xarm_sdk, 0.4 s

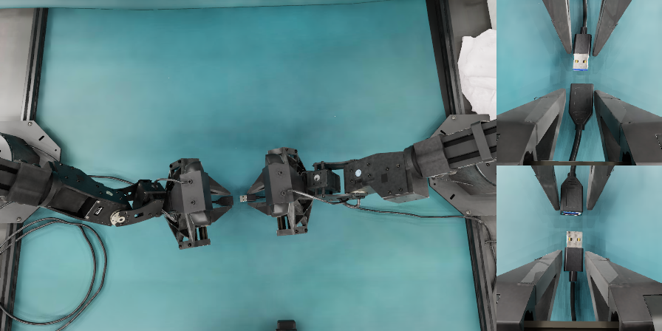R -61 -20 32, -5 75 -66, 100 8 1, 13. L -69 38 37, 10 -73 -68, -99 -14 1, 16. Camera -128 -6 676, 20 0 -98, -2 -100 0
right.set_servo_cartesian([-61.2, -19.6, 31.7, 179.0, -48.9, 95.4])
right.set_gripper_position(199)
left.set_servo_cartesian([-68.5, 37.6, 37.1, 178.7, -47.4, -80.8])
left.set_gripper_position(248)

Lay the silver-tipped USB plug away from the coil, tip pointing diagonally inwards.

right.set_servo_cartesian([-60.4, -34.3, 33.8, 180.4, -49.9, 93.7])
right.set_gripper_position(0)
left.set_servo_cartesian([-69.8, 42.8, 34.5, 179.5, -47.5, -81.4])
left.set_gripper_position(0)
